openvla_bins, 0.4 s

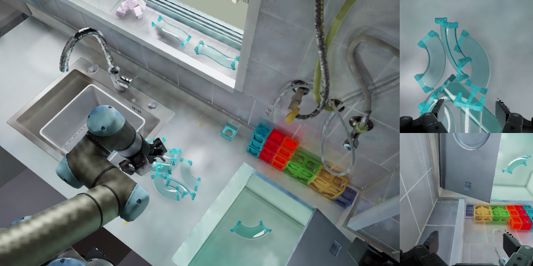R 316 215 483, 30 8 95, -82 -48 30, 88. L -152 102 936, 22 43 88, -83 55 -6, 71. Camera 1156, 0 -47 -88

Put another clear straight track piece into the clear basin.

128 128 128 128 128 128 255 128 129 131 128 128 128 208
